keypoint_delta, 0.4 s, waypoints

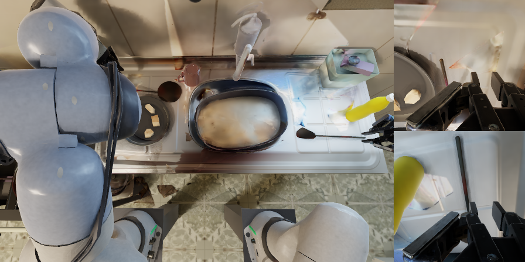R 627 744 181, -30 95 5, -17 0 -99, 26. L -339 745 473, 26 97 0, -3 1 100, 24. Camera 841, -2 96 27, 100 2 0

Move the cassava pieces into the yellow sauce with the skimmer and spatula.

R466545518501501497501501506 L545515457498499501498500501
